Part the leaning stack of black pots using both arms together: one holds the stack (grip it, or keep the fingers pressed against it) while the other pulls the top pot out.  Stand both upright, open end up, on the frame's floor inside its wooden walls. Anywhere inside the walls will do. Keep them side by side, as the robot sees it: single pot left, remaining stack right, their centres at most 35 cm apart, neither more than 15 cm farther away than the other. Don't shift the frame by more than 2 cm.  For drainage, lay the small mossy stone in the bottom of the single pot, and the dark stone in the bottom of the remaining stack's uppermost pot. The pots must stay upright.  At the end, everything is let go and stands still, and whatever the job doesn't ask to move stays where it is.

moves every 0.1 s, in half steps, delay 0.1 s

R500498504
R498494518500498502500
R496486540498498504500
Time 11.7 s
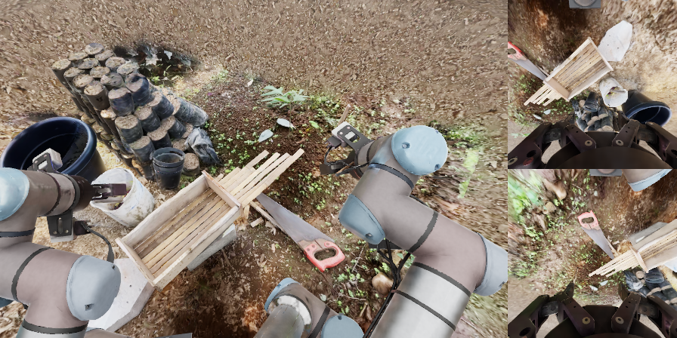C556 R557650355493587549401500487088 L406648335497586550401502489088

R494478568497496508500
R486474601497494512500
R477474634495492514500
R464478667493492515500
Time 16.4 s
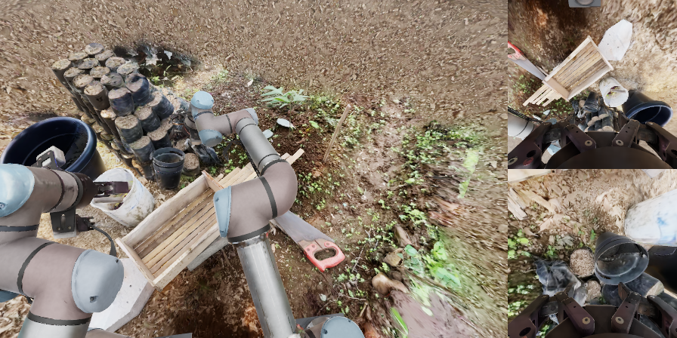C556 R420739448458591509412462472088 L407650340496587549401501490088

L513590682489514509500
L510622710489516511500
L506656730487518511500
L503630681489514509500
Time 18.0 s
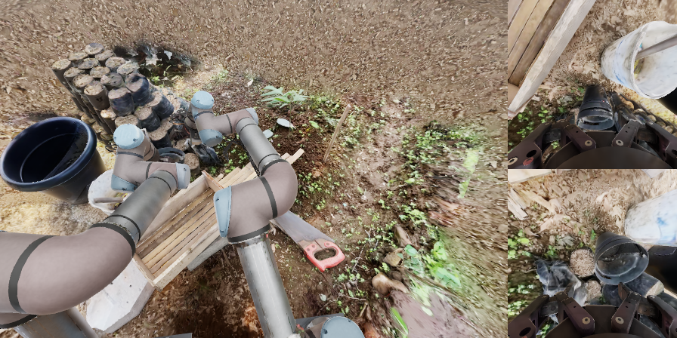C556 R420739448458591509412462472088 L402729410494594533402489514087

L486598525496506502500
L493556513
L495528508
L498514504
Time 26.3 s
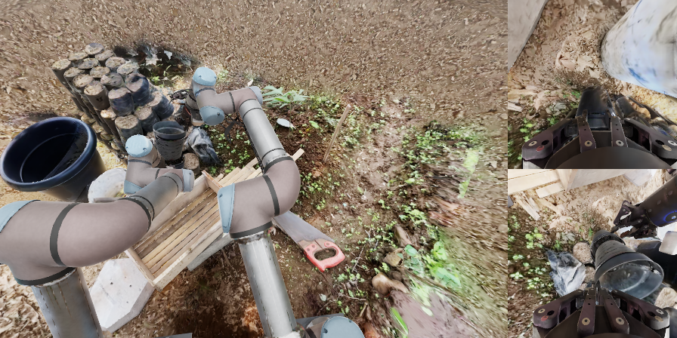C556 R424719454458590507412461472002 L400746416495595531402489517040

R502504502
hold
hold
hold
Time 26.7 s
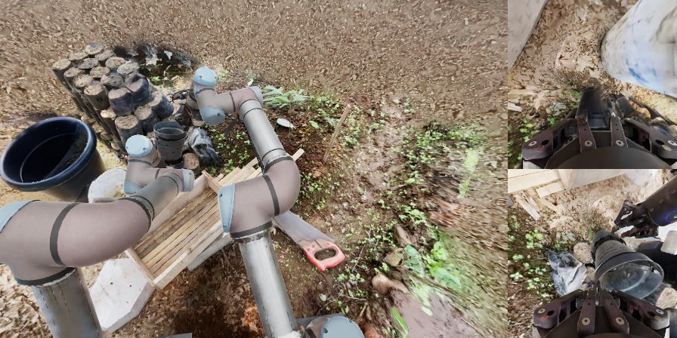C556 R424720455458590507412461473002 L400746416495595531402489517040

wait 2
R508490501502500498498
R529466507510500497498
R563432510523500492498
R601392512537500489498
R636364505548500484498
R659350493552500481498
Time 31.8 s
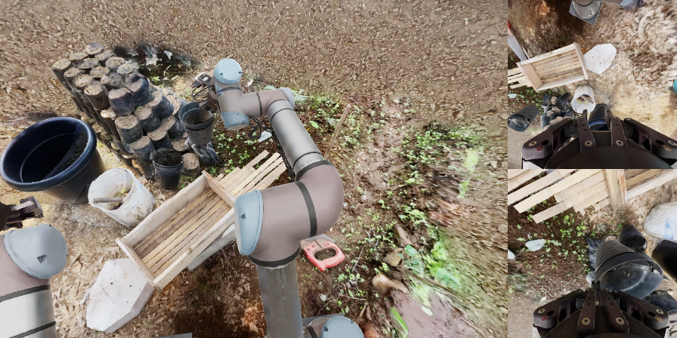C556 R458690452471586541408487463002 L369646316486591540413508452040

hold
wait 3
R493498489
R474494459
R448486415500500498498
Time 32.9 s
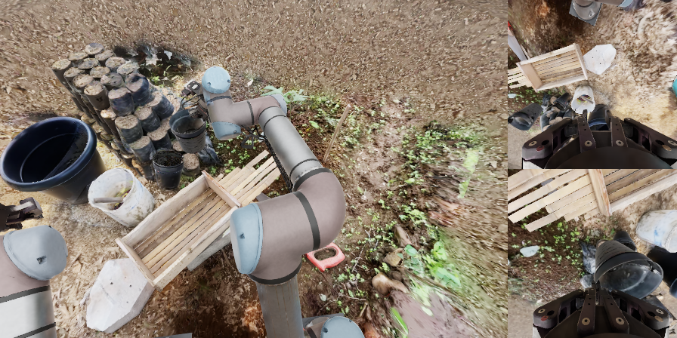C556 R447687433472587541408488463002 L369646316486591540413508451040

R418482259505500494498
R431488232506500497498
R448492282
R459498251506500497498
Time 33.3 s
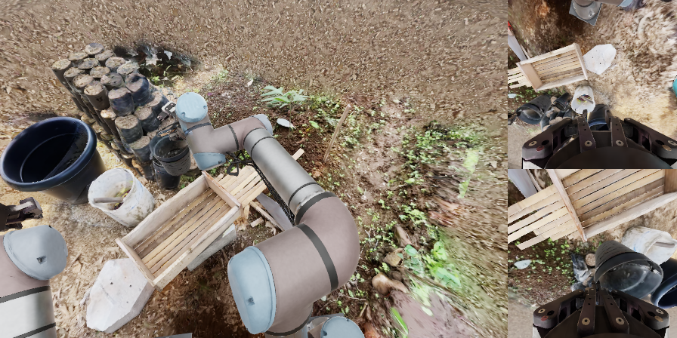C556 R437685403474586543408491462002 L369646316486591540413508451040

R477506235508500499498
R486506286506500499498
R502512273508500499498
R513518276508500501498
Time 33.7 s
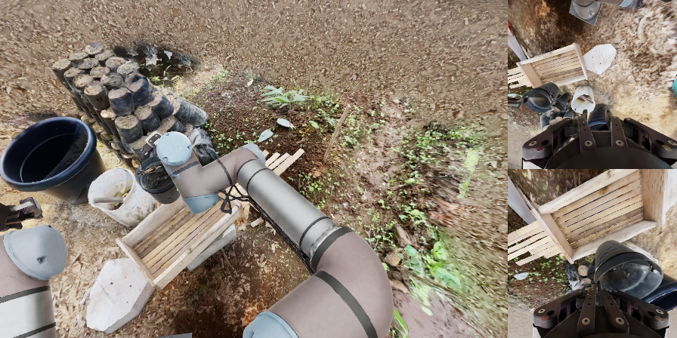C556 R434686375474585545408492462002 L369646316486591540413508451040

R525522279508500501498
R529522302508500501498
R529520348
R522514400
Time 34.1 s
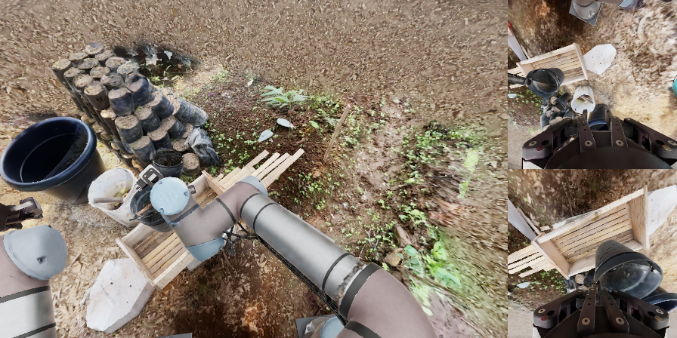C556 R437688350474584548408494462002 L369646316486591540413508451040

R514508441
R507504471
R503502486
R501500494
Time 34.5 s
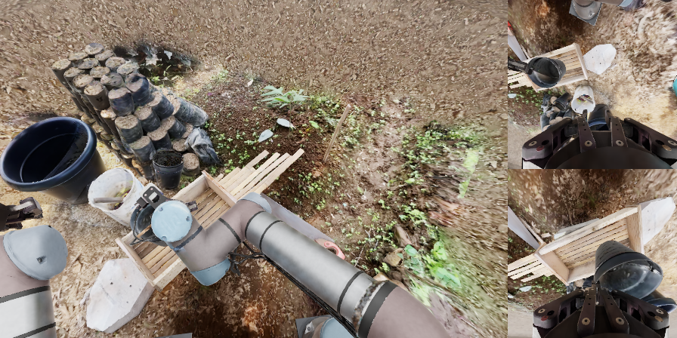C556 R439690343474583549408494462002 L369646316486591540413508451040

hold
R500498504
R499498506
R499498506
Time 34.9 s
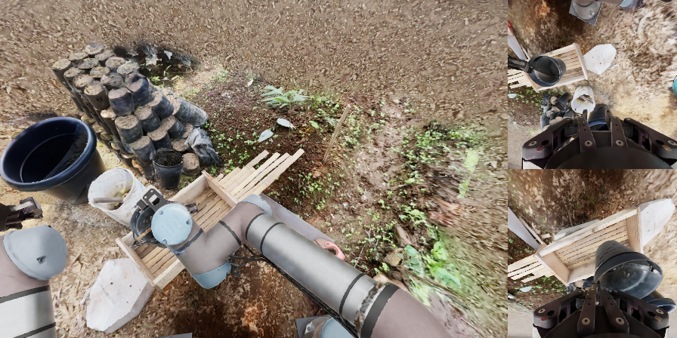C556 R439689342474583549408494462002 L369646316486591540413508451040

R499498506
R498500504
hold
hold
hold
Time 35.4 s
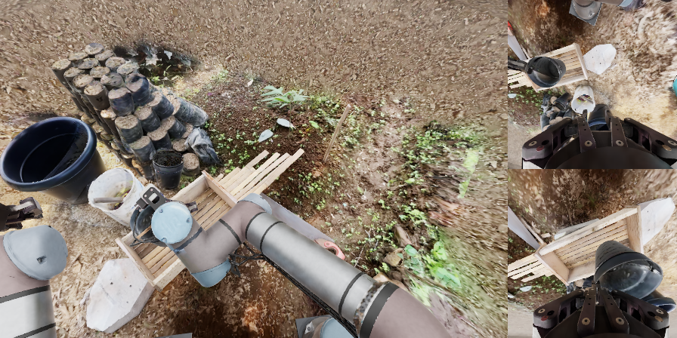C556 R439689343474583549408494462002 L369646316486591540413508451040

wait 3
R500512500
R500524500
R502536500
R502544502
R502548502
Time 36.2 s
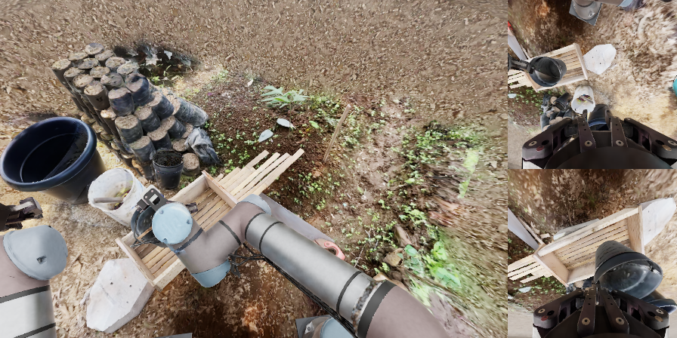C556 R438692343474583549408494462002 L369646316486591540413508451040

R502542502
R502544502
R502544502
R502546502
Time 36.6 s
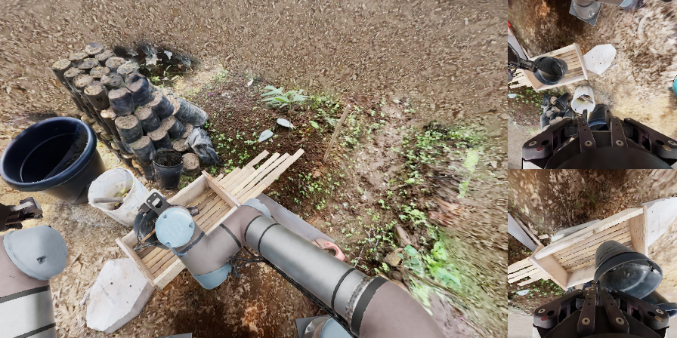C556 R438697343474583549408494462002 L369646316486591540413508451040

R500548502
R500550502
R500544502
R502544502
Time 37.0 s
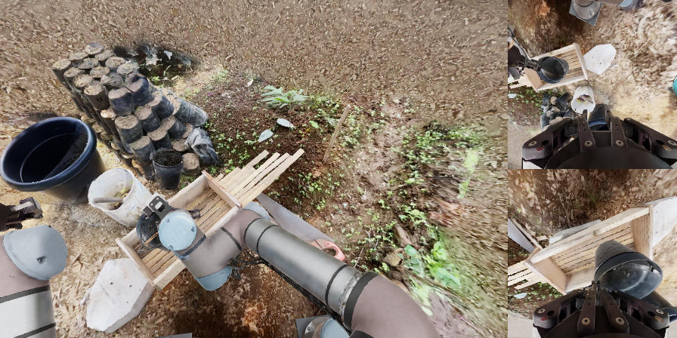C556 R438703343474583549408494462002 L369646316486591540413508451040

R502544502
R502546504
R502548504
R502550504
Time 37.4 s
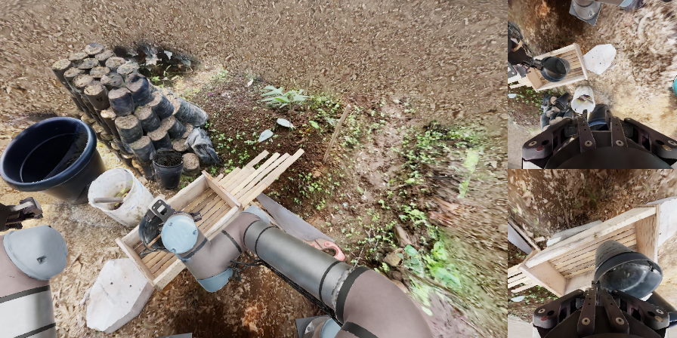C556 R438708344474583549408494462002 L369646316486591540413508451040

R502544502
R502536502
R502530502
R502526502
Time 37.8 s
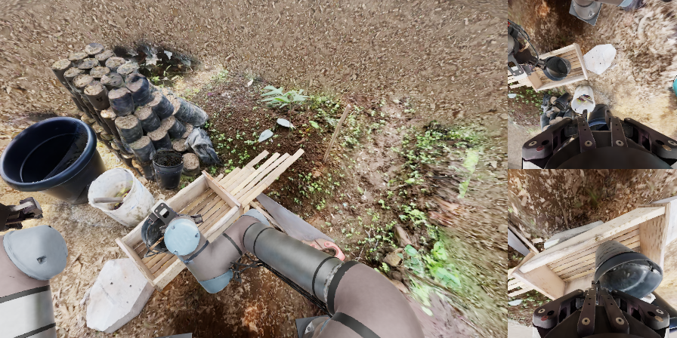C556 R438713344474583549408494462002 L369646316486591540413508451040

R502524502
R502522502
R502522502
R502516502
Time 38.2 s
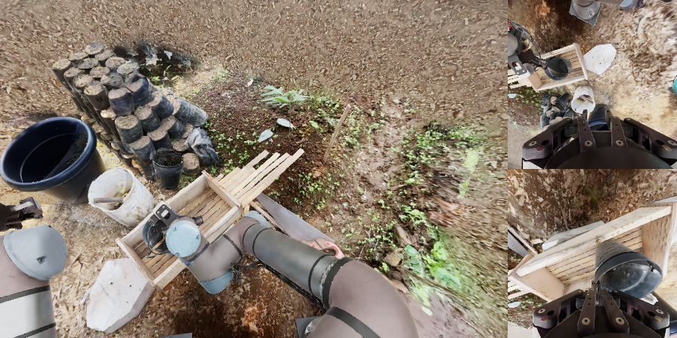C556 R439716344474583549408494462002 L369646316486591540413508451040

R502512502
R502508500
R502504500
R502502500500500500538
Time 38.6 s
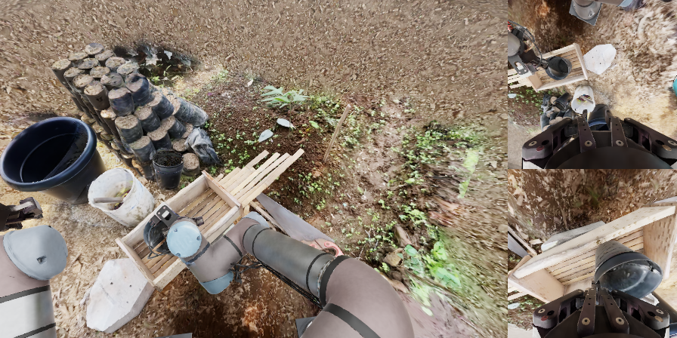C556 R439717344474583549408494462002 L369646316486591540413508451040

R500502500500500500538
R500500500500500500538
R500500500500500500538
R500488500500500500524
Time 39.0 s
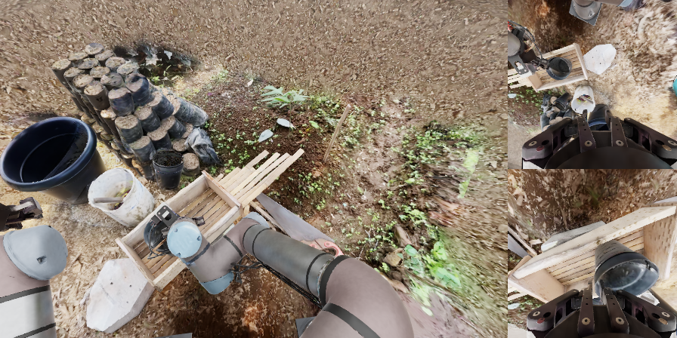C556 R439717344474583549408494462032 L369646316486591540413508451040

R500476500500500500508
R500464500
R500452502
R500448502
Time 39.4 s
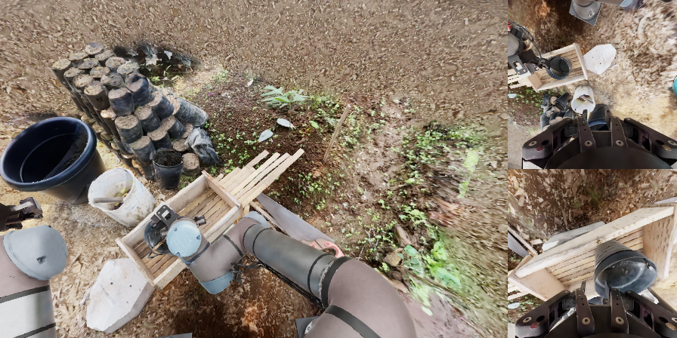C556 R439715344474583549408494462040 L369646316486591540413508451040

R500446502
R500446500
R498452500
R498464500
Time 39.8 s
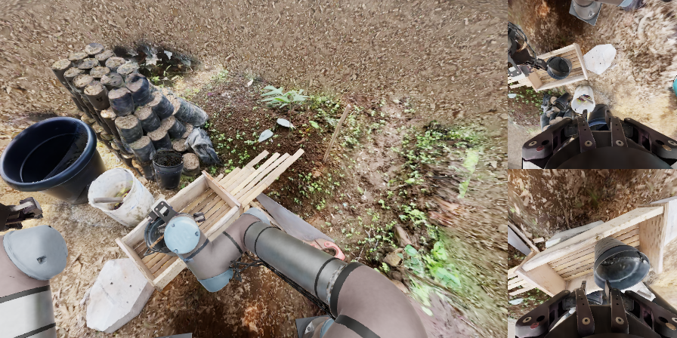C556 R439709344474583549408494462040 L369646316486591540413508451040

R498474500
R498484500
R498490500
R498492500
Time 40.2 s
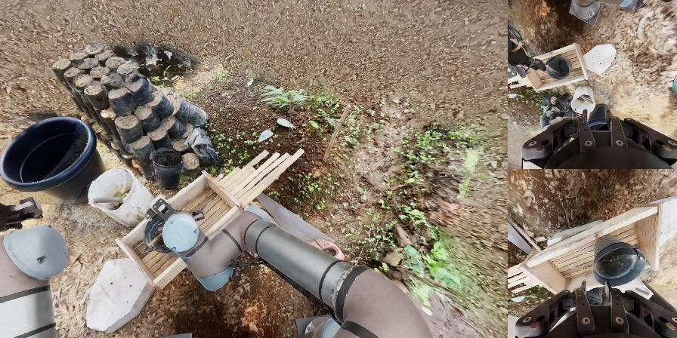C556 R439707344474583549408494462040 L369646316486591540413508451040

R498494500
R500494500
R500496500
hold
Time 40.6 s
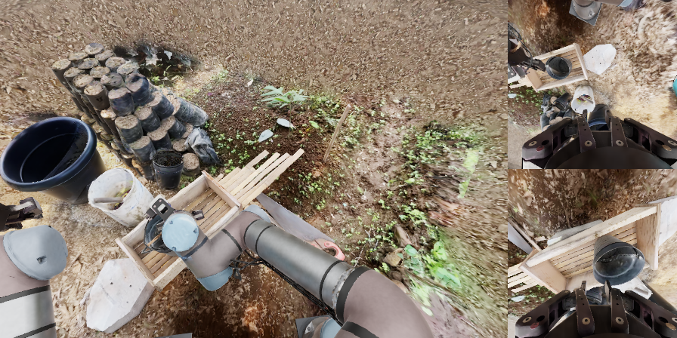C556 R439706344474583549408494462040 L369646316486591540413508451040

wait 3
R495502508498500500500
R483502527496502502500
R466504557492502501500
R447510595486504501500
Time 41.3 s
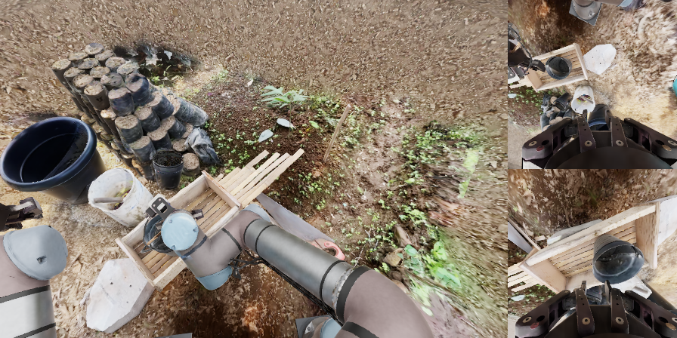C556 R438706346474584548408493462040 L369646316486591540413508451040

R431518636482506502500
R417526673478508502500
R412540707474510504500
R413554735469510505500
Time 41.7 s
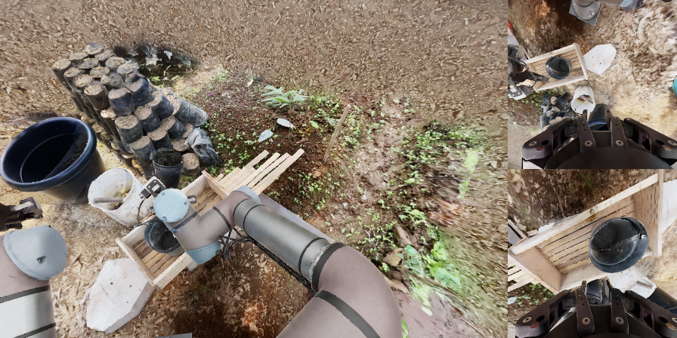C556 R429708363474587543407490465040 L369646316486591540413508451040

R436548687475508506500
R443560699473508505500
R454572711473510507500
R462590731469512509500
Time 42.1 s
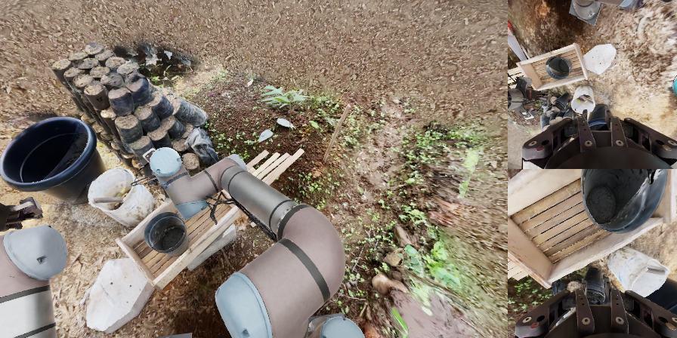C556 R420713387474590534406484470040 L369646316486591540413508451040

R474576686475510508500
R486588690475510510500
R496594686475512510500
R506604689475512512500
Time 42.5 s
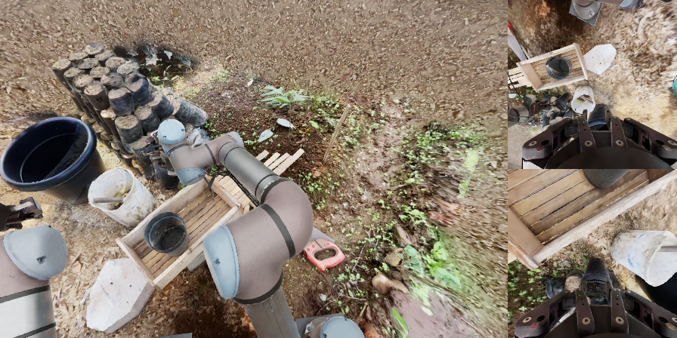C556 R417723412472593525405477477040 L369646316486591540413508451040

R517608682475512512500
R523604663477512510500
R526592633481510508500
R521570596485508507500
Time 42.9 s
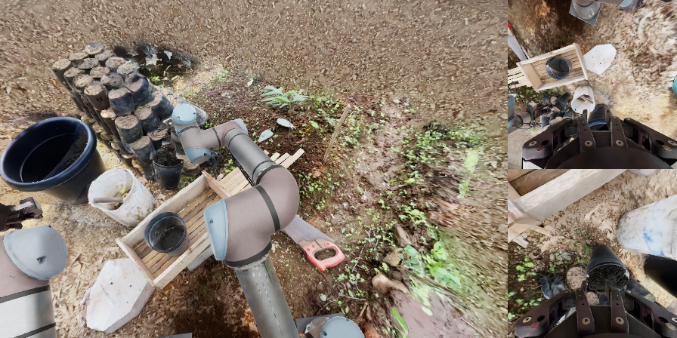C556 R418735433468593517406471484040 L369646316486591540413508451040

R516548562489504505500
R511530535494502503500
R506520517
R503512508
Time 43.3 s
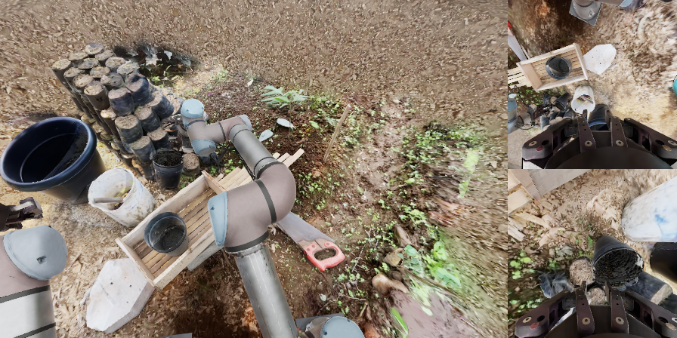C556 R420740440467593514406469487040 L369646316486591540413508451040

R502510504
R502508502
R502506500
R502504500
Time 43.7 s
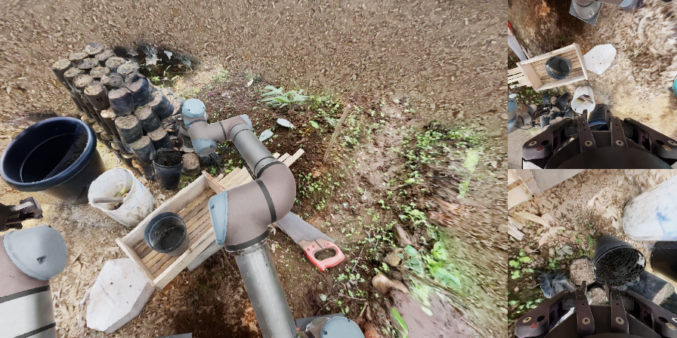C556 R420740441467593514406468487040 L369646316486591540413508451040

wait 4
R497512494
R493522489
R489532487
R485538485500500498500
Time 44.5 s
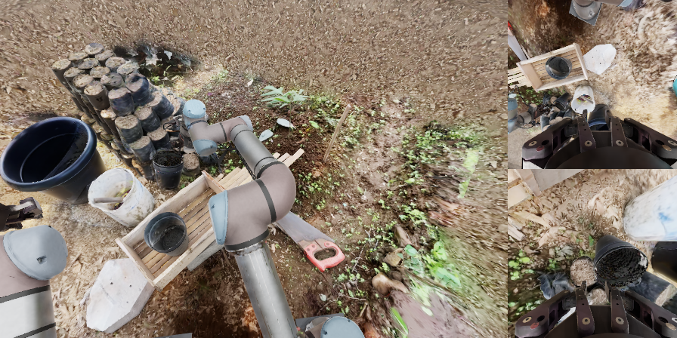C556 R420742440467593514406468487040 L369646316486591540413508451040

R486542483
R487536485
R489538485
R489538485
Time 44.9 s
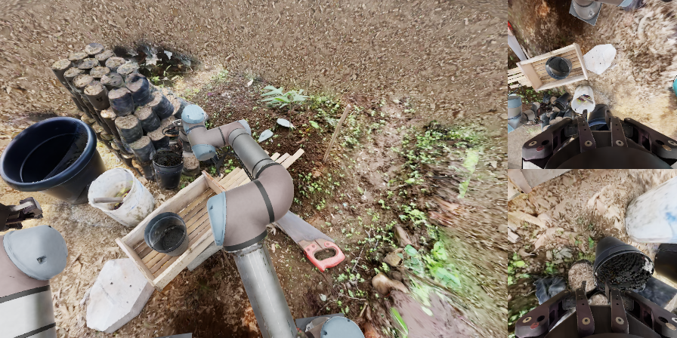C556 R419747439467594514406469487040 L369646316486591540413508451040

R490540483
R492540483
R493532487
R495524491
